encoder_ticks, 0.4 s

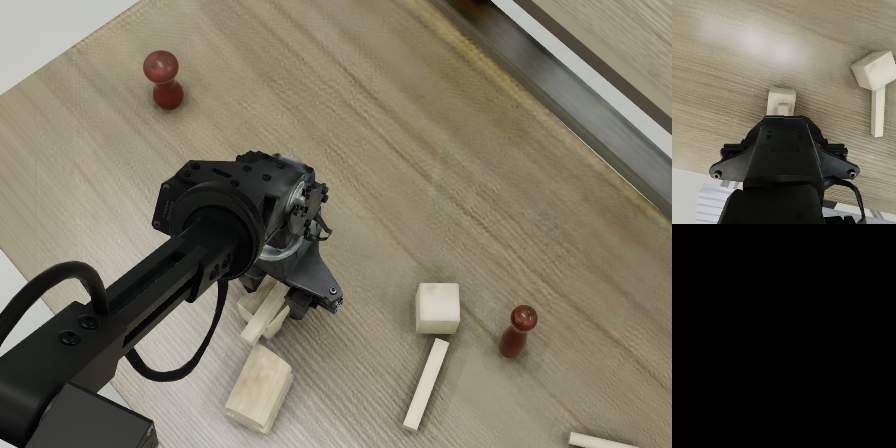R joints 23 6 35 0 49 7, 244 101 50, 0 0 -100, 26 -96 0, 28. Camera 93 -127 750, 28 31 -91, 74 -67 0
2308,2114,2446,2046,2609,2127,28

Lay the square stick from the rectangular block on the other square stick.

2309,2118,2446,2044,2612,2129,19
